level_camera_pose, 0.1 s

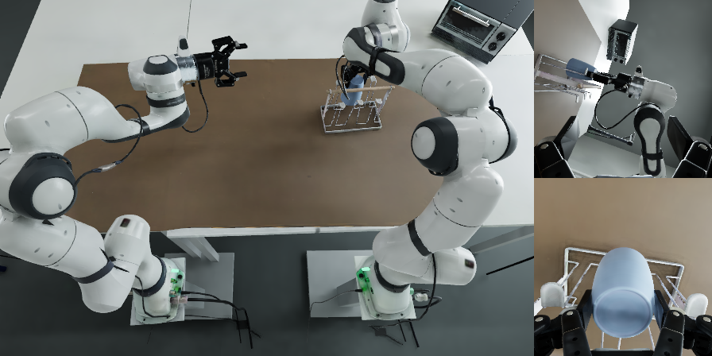R 321 927 813, 0 100 -2, 97 0 24, 63. L -73 731 738, 91 19 36, 7 -95 31, 87. Camera 1074, -1 91 41, 100 1 0
R580732453500600498597500524063 L482683435591519536507405531087

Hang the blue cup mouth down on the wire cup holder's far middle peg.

R581733454499600500597501523023 L482683435591519536507405531088
